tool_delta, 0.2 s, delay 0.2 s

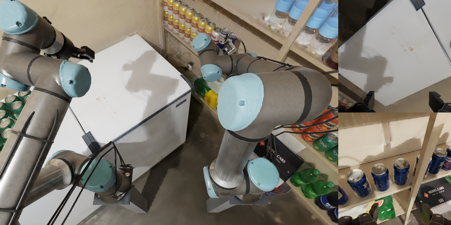R 305 753 708, 62 77 17, 28 -1 -96, 71. L -349 507 550, -2 87 50, -100 -1 -1, 87. Camera 977, -2 85 52, 100 2 0

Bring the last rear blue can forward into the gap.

done
